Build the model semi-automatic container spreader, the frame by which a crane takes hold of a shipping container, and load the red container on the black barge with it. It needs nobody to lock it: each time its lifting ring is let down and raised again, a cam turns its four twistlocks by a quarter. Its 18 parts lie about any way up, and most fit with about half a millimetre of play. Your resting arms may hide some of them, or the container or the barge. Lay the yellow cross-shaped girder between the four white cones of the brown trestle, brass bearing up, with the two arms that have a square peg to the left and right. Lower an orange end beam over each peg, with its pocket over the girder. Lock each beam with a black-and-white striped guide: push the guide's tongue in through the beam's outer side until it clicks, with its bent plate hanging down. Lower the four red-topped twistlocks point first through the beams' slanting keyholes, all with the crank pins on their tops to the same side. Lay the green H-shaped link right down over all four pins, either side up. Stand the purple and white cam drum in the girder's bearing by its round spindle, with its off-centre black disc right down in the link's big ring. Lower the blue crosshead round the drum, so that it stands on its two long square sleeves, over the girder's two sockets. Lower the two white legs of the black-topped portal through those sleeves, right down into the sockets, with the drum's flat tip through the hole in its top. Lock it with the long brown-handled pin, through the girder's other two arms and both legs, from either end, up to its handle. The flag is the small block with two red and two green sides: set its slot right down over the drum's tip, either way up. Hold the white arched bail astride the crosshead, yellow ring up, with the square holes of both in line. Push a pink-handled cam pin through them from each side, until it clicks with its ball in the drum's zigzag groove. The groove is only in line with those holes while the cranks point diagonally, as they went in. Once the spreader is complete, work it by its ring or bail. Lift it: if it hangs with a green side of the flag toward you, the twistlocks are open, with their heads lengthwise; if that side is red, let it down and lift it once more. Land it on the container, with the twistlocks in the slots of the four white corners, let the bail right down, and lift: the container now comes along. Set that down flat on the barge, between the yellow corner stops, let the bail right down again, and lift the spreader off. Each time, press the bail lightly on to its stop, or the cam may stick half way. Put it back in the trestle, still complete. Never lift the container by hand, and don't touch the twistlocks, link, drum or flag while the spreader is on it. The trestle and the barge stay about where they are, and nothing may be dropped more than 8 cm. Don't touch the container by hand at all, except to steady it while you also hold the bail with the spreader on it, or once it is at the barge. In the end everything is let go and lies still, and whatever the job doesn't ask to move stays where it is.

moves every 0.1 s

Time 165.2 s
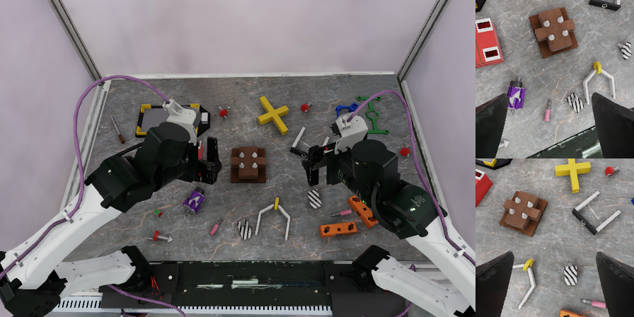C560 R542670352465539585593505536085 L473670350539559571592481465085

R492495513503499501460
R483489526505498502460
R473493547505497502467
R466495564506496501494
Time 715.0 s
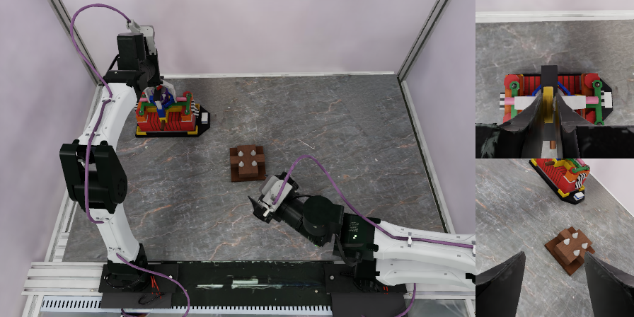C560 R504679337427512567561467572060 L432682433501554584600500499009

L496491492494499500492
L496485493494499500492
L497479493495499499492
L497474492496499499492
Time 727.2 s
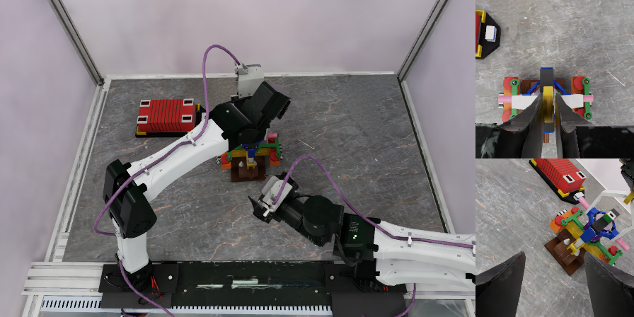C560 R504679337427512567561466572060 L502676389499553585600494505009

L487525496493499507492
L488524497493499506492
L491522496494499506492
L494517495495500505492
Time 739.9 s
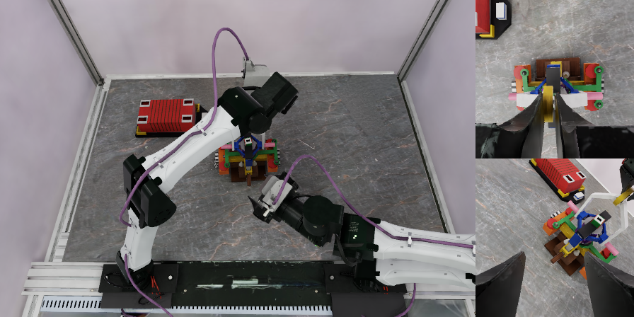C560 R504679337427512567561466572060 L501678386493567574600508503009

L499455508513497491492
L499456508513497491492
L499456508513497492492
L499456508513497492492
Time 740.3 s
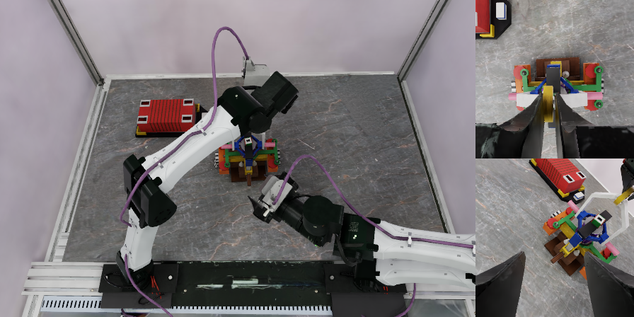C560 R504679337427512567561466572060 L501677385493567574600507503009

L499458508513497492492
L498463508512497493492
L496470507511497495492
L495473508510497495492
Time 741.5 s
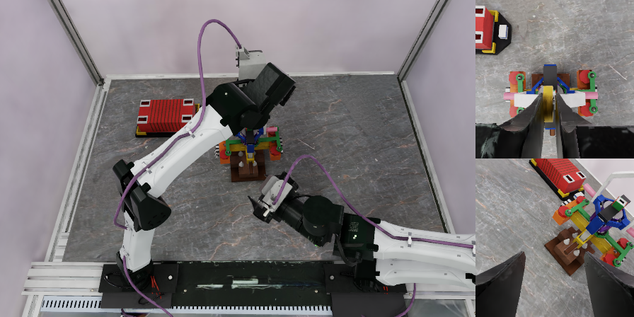C560 R504679337427512567561466572060 L501666387496557582600499505009

L501507501
L501507501
L501507501
L502507501
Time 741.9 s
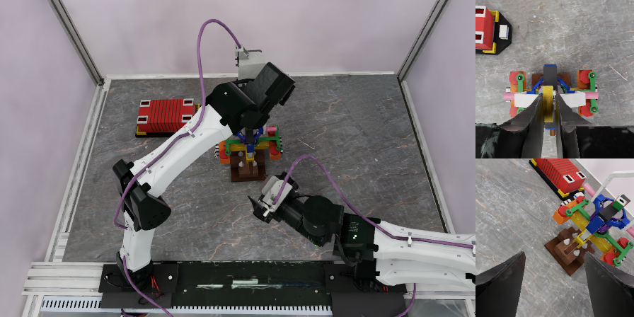C560 R504679337427512567561466572060 L501666387496557582600499506009

L502507500
L503506500
L503506500
L502506500
L502506500
L502506500
L502506500
L502506500
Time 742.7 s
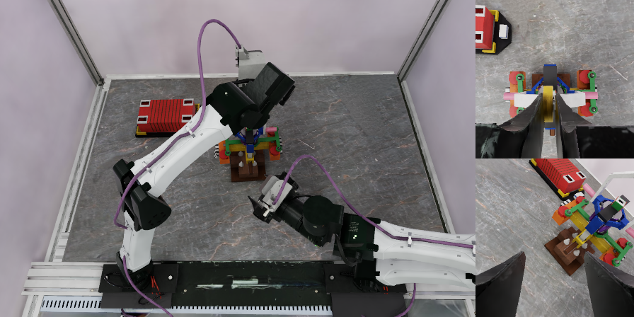C560 R504679337427512567561466572060 L501667387496558582600499506009

L502504500
L501502500
hold
L500498499
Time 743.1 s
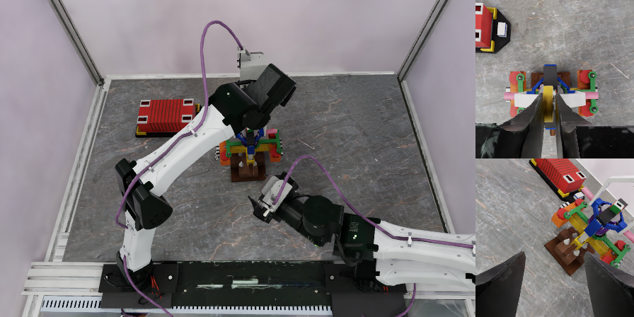C560 R504679337427512567561466572060 L502668387496559581600500505009

L499498499
L499498499
L499498500
L498502498
L496506497
L495509495
L493502494
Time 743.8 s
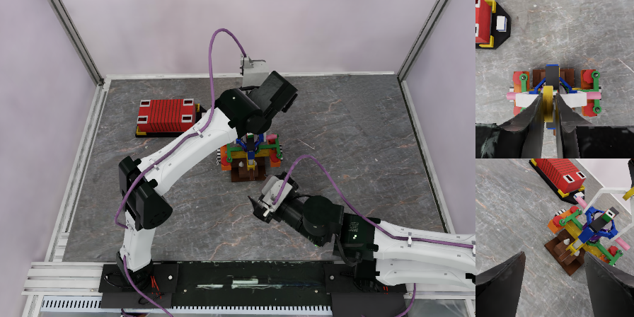C560 R504679337427512567561466572060 L502674387494561579600503505009

L493490493503500496492
L494481494505500494492
L494478495506500494492
L495481495505500494492
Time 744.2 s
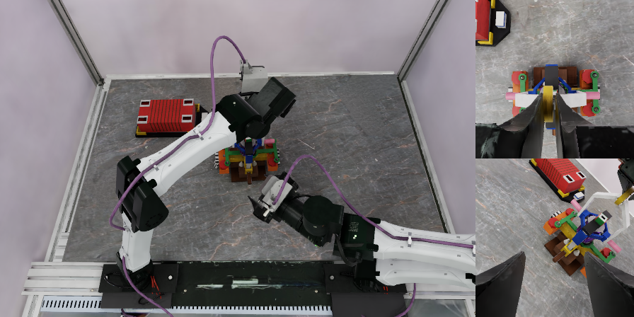C560 R504679337427512567561466572060 L501678387494561579600504505009

L496484496504500495492
L496484496504500496492
L495482496503500497492
L495480495503500497492
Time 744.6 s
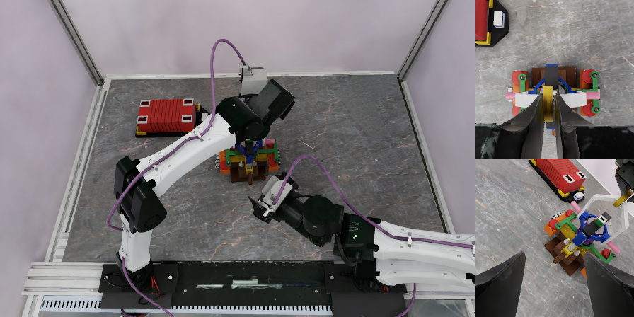C560 R504679337427512567561466572060 L501680387494561579600503505009

L495479495503500497492
L495479495503500497492
L495480495503500497492
L496483496503500497492
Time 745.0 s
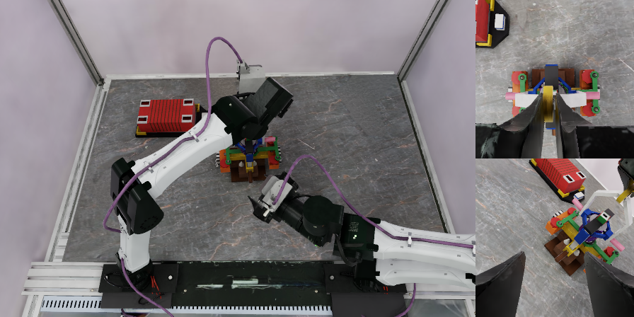C560 R504679337427512567561466572060 L500676386496559581600500505009

L497490497
hold
L501506501
L502509501
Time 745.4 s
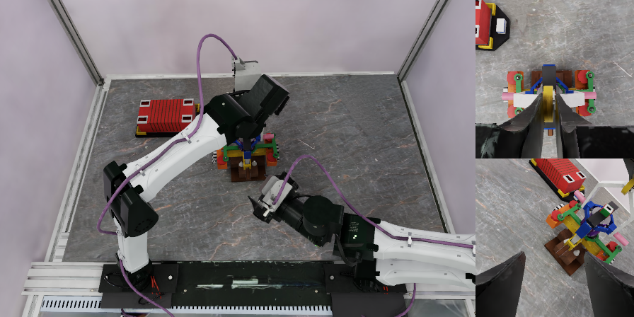C560 R504679337427512567561466572060 L500672386497558582600498505009

L502509501
L502509501
L501508501
L502508501
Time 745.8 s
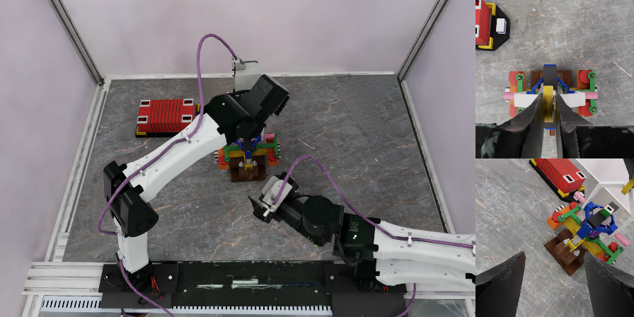C560 R504679337427512567561466572060 L500672386497558582600498505009

L502508501
L501508501
L501508501
L500506501
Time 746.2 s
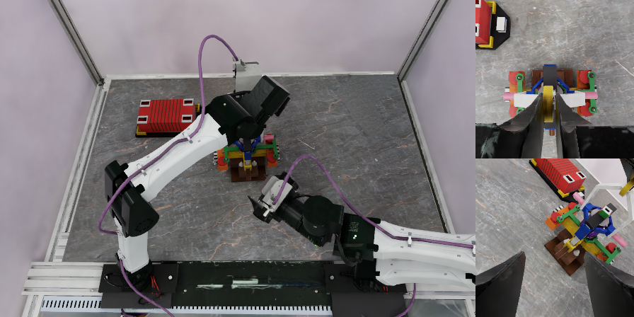C560 R504679337427512567561466572060 L500674386497558581600499505009

L501503501
hold
L500498501
L500497501
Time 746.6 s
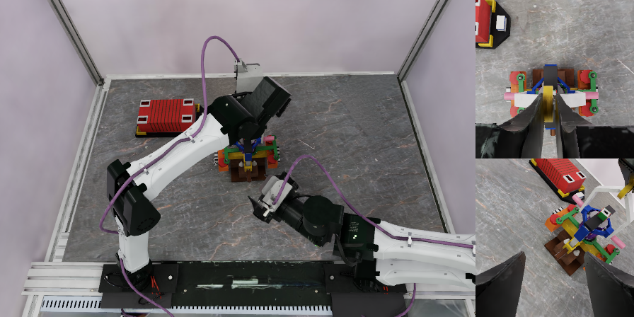C560 R504679337427512567561466572060 L500675386496559581600500505009

L499497501
L500497500
L500497500
L500498500
L499497501
L499498501
L500498501
L500502500
L500506500
L500510500
L500511500
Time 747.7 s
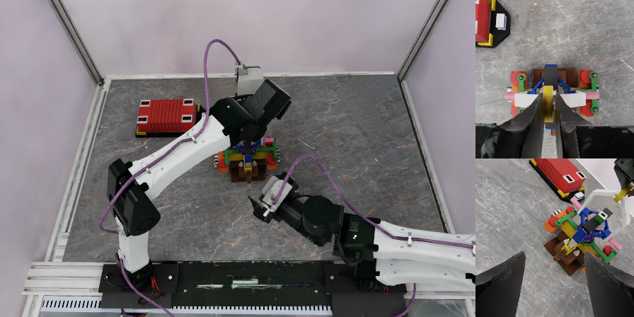C560 R504679337427512567561466572060 L500678386495559580600501505009

L500507500
L500504500
L499501500
L498504498
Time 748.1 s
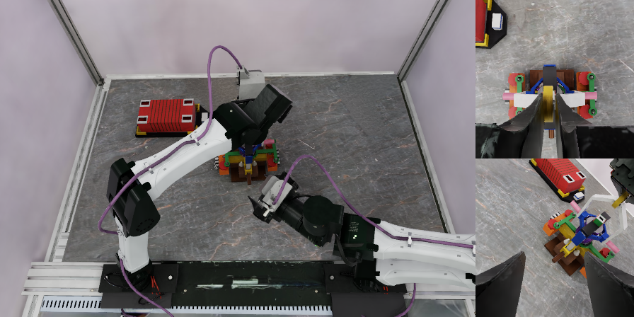C560 R504679337427512567561466572060 L501680386496558582600500505009

L496507497
L496509497
L496508497
L496508497
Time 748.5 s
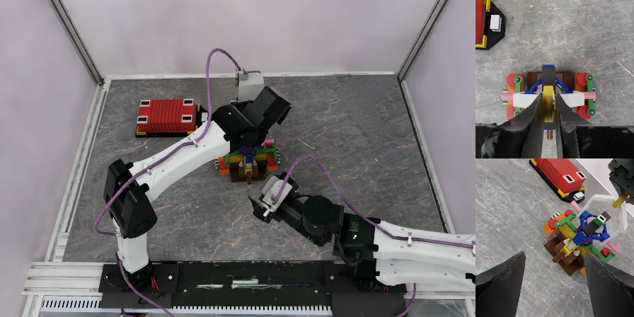C560 R504679337427512567561466572060 L501680386497556583600498505009

L496508497497501502492
L496508497497501502492
L496508497497500502492
L496508497497500501492
L496508497497500501492
L496508497497501502492
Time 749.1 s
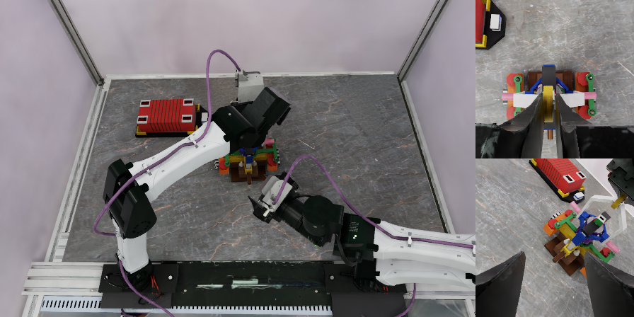C560 R504679337427512567561466572060 L501681386496556583600498506009

L497506498497501502492
L497504498
L498503498
L498503498
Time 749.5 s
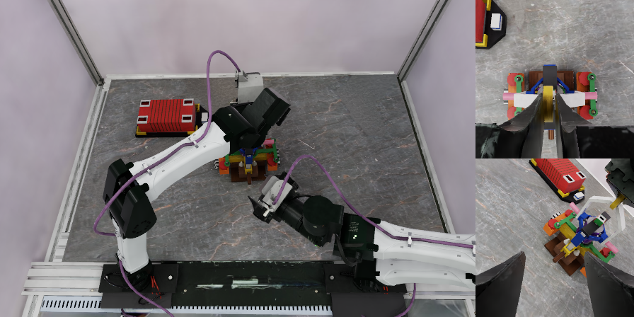C560 R504679337427512567561466572060 L500681386496557582600499506009

L498503498
L499503497
L500502497
L501502497
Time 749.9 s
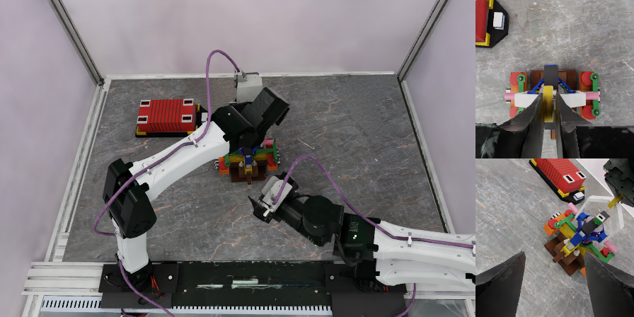C560 R504679337427512567561466572060 L500682386495557582600500506009

L502501498
L502501498
L502500498
L501500499
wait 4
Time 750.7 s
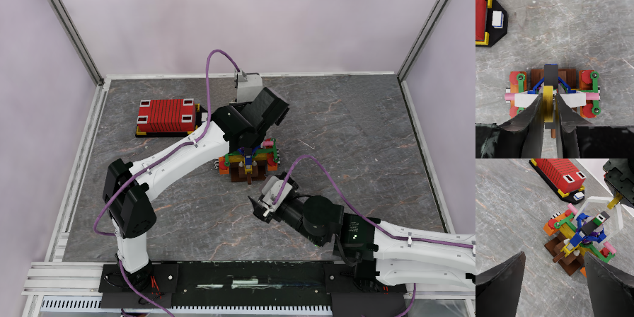C560 R504679337427512567561466572060 L500682386496558581600500505009

L501504499
L501508499
L501512499
L501515499
L501515499
L501515499
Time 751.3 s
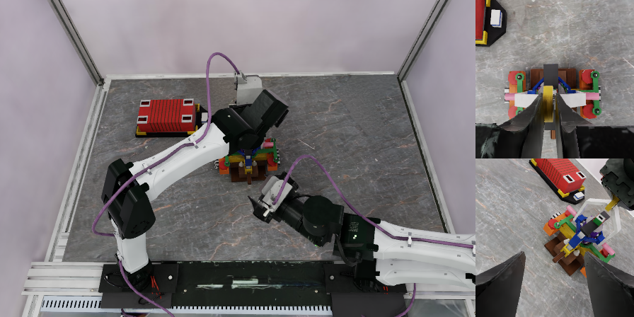C560 R504679337427512567561466572060 L500684386496558581600499505009

L501515499
L501515499
L501516499
L501516499
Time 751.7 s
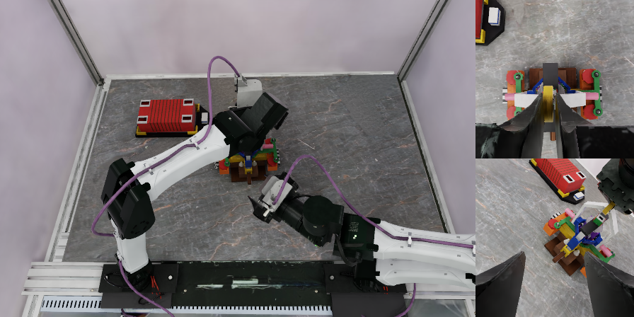C560 R504679337427512567561466572060 L500686386496558581600499505009

L500513499
L500511499
L500509499
L500509499
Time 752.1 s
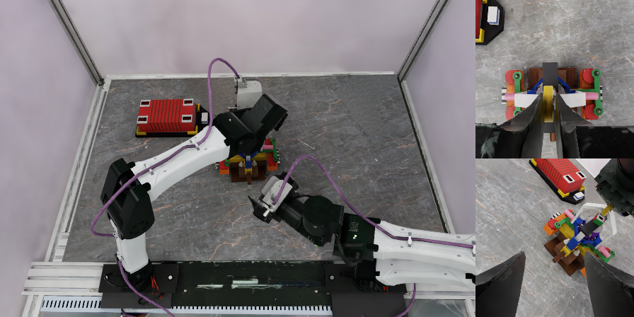C560 R504679337427512567561466572060 L500687386496558582600499505009

L500509499
L500509499
L500508499
L500507499
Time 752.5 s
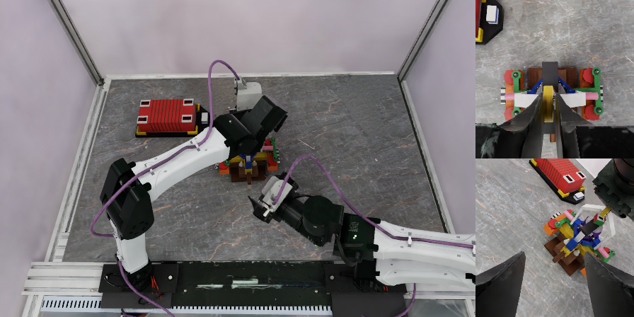C560 R504679337427512567561466572060 L500688386496558582600499505009

L500504499
L500503499
L500502499
L500502499
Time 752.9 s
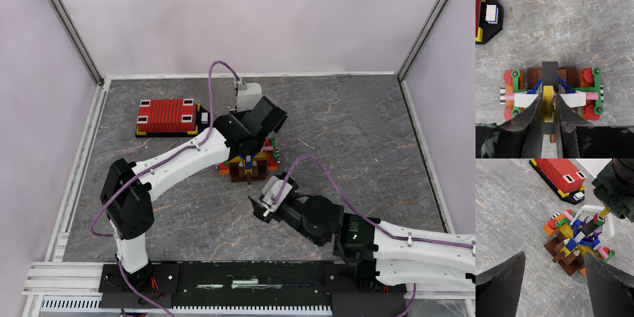C560 R504679337427512567561466572060 L500689386496558582600499505009

L500502499
L500502499
L500502499
L500502499
L500502499
L500502499
L500502499
L500502499
L500504499
L500506500
L499506500
L499506500
L500505500
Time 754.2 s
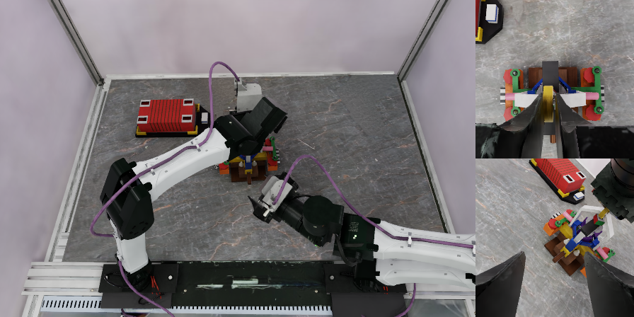C560 R504679337427512567561466572060 L500689386496558582600499505009

L500504500
L500504500
L500504500
L500503499
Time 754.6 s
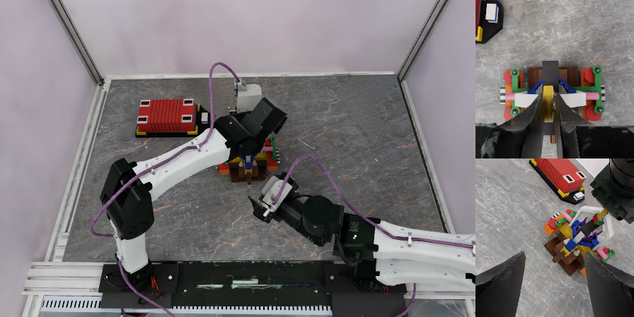C560 R504679337427512567561466572060 L500690386496558582600499505009

L500502500
L500502500
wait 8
L501501500500500500530
L501500500500500500530
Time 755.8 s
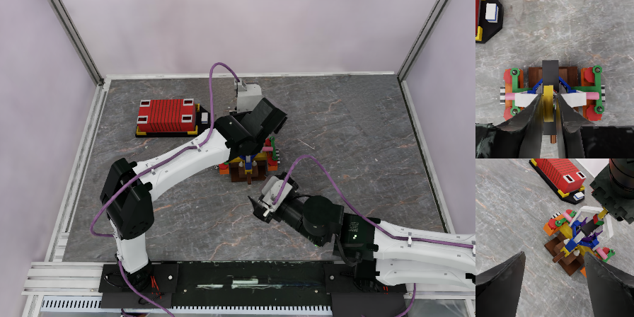C560 R504679337427512567561466572060 L500690386496558581600499505011

L499502498499500501526
L497500498499500502500
L496495496499499502500
L495490492499499503500
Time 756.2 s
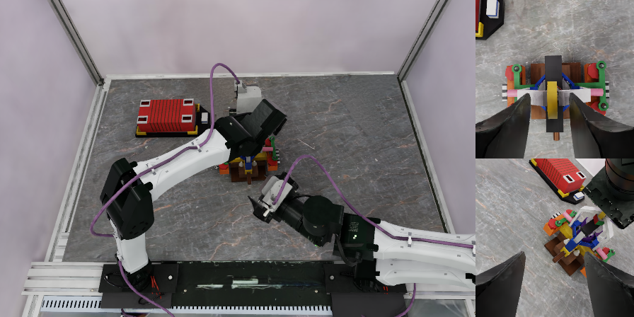C560 R504679337427512567561466572060 L499691385495560580600501505038

L494480486498498504500
L492469481498498504500
L493452478500497503500
L496440478503497500500
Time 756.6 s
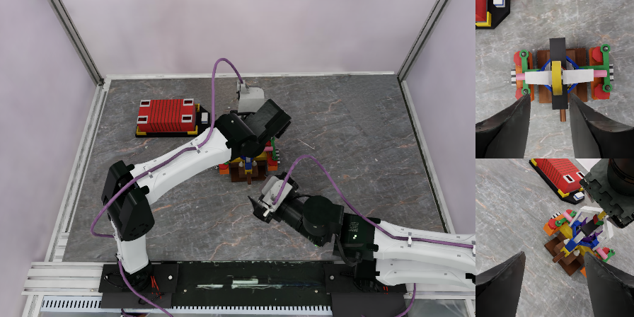C560 R504679337427512567561466572060 L499686378494564577600506502038

L502437485506497496500
L506442492509497493500
L502461499508496495500
L498476504507495497500
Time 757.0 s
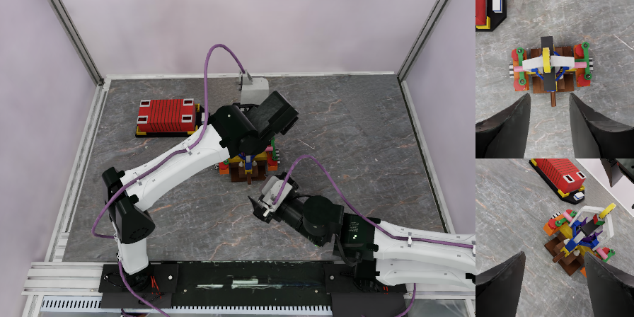C560 R504679337427512567561466572060 L502673373499562578600501500038

L496484506506495498500
L497485507506495498500
L498485508506496497500
L499484508506496497500
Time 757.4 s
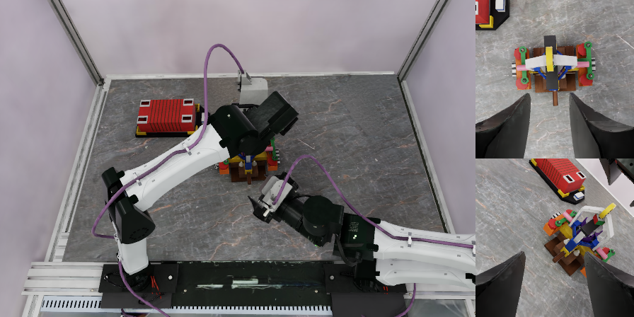C560 R504679337427512567561466572060 L501672373497562579600502502038

L500485508506496497500
L500488507505497497500
L500494504503498499500
L500500502
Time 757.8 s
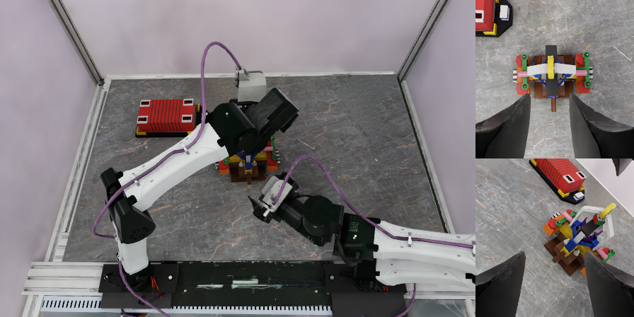C560 R504679337427512567561466572060 L500669375496558581600500505038

hold
L502501501
L502501501
L502501501
hold
